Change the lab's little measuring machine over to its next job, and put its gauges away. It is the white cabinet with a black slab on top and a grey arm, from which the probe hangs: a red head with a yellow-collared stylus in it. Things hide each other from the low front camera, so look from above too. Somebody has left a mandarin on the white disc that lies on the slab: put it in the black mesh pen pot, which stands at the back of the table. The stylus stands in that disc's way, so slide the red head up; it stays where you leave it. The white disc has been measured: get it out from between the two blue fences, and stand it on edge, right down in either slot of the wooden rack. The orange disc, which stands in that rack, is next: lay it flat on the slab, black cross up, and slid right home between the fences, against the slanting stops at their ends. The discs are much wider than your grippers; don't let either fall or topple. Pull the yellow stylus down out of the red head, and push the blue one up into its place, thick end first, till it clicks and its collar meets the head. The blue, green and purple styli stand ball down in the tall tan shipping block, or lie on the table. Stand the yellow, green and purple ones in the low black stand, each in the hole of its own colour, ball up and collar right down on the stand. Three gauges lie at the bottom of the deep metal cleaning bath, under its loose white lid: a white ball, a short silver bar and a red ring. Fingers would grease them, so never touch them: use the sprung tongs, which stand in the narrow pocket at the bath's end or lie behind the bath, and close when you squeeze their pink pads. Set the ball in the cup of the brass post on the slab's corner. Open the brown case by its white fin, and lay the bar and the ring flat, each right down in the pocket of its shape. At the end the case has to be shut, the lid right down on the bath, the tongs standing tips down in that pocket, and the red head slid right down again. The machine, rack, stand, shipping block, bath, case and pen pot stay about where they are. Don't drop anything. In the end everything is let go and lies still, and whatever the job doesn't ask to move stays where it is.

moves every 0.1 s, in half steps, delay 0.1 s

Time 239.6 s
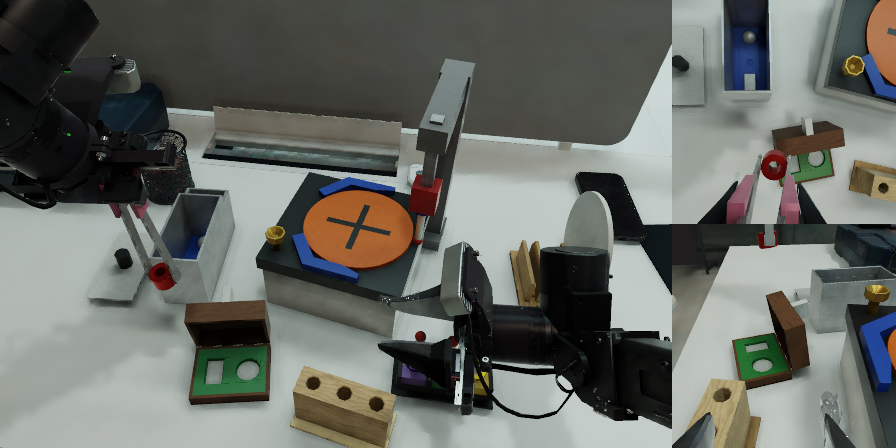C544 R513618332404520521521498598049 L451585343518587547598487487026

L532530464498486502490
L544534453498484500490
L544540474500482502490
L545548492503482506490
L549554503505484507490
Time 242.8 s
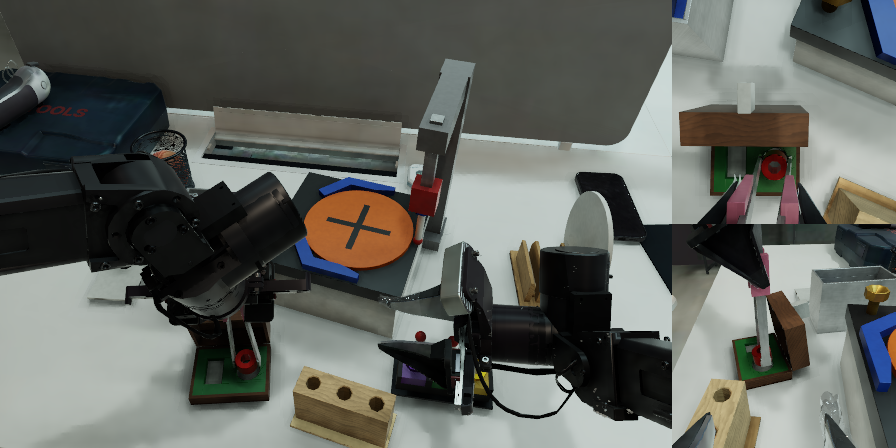C544 R513618332404520521521498598049 L473618339500587549600498504026

L499510504
L501510504502498500490
L500506502
hold
L500502498
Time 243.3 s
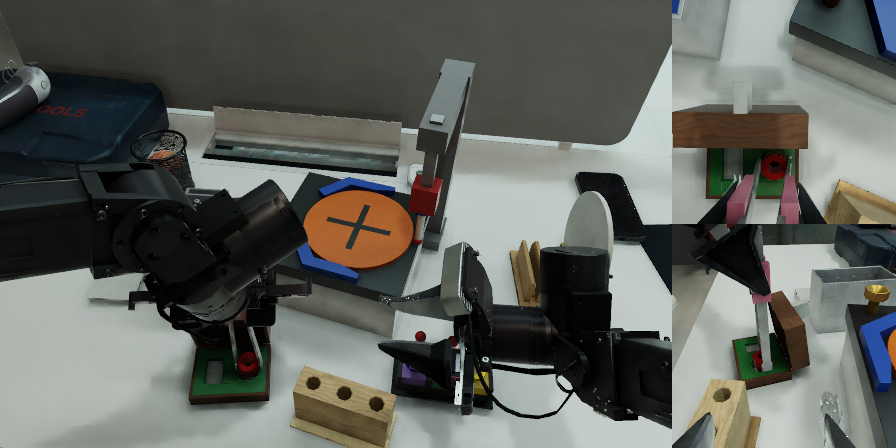C544 R513618332404520521521498598049 L473620339500587550600497504026

L499502496
L499502494
L499502494
L499504494
L497504496
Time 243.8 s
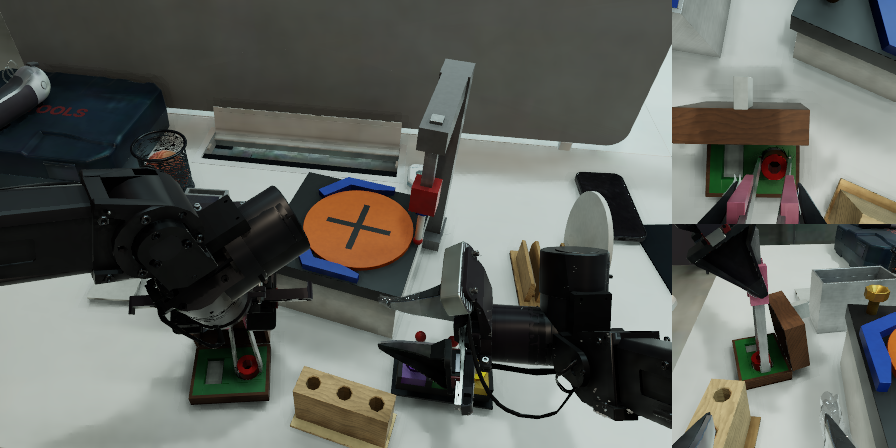C544 R513618332404520521521498598049 L473620338500587550600498505026

L498504498
L498506500
L498506500
L500506500
L500504500
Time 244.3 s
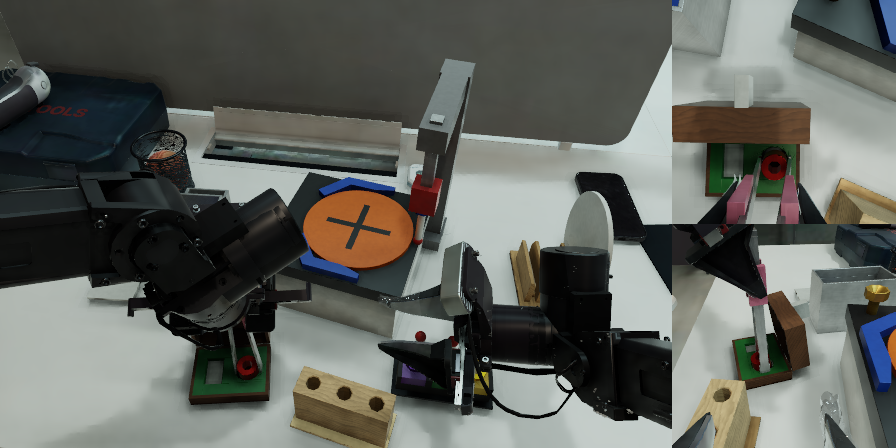C544 R513618332404520521521498598049 L473620338500586550600497505026

L500502502
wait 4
L502502500498500500514
hold
L500502498498500500496
L500500498500500500489
L500498498500500500493
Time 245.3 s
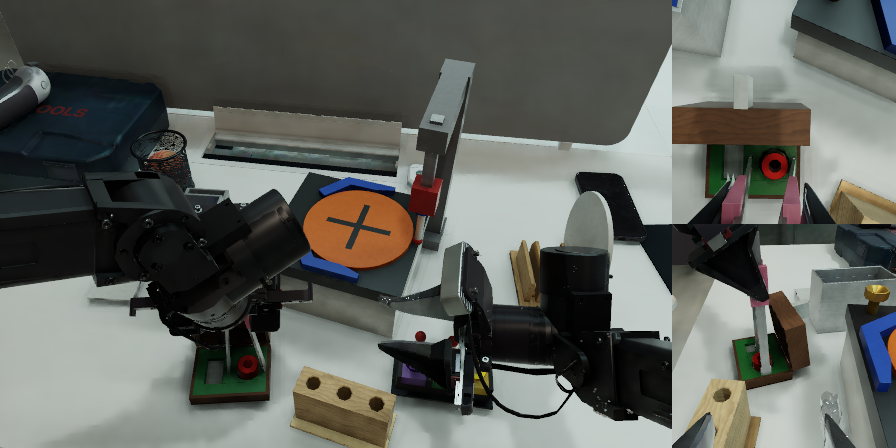C544 R513618332404520521521498598049 L473621338499587550600498505031

hold
hold
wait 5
L499484496
L499470494
L500452488
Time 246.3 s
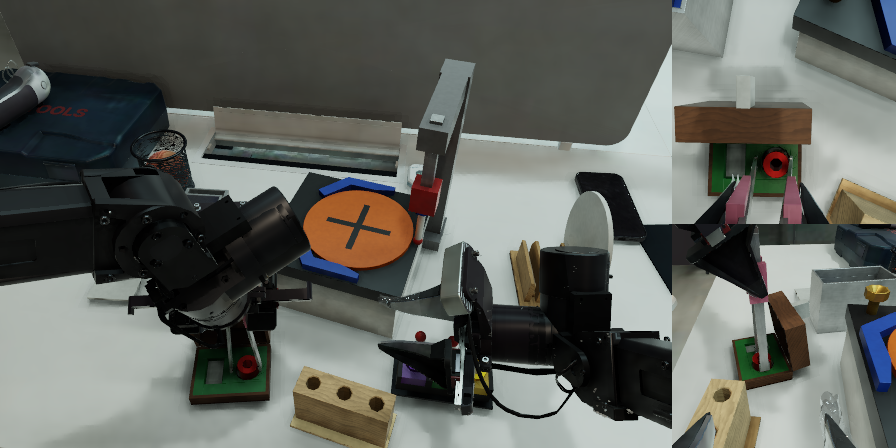C544 R513618332404520521521498598049 L473618338499587550600498505029

L499442482
L493424483502500502500
L484412489505502503500
L465410519507506507500
L452414546510508510500
